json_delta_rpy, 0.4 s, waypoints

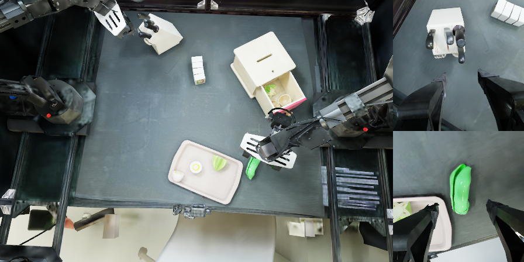R -153 -178 76, 1 -1 -100, -37 -93 0, 54. L 204 231 213, 29 -38 -88, -81 -58 -1, 39. Camera -293 6 912, 25 1 -97, 5 -100 0

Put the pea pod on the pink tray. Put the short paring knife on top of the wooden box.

{"right": {"rotation": {"roll": -0.1, "pitch": -0.1, "yaw": 0.0}, "grip": 0.88}, "left": {"position": {"x": 0.3, "y": -1.7, "z": -13.5}, "rotation": {"roll": 1.5, "pitch": 1.6, "yaw": -0.5}, "grip": 0.64}}
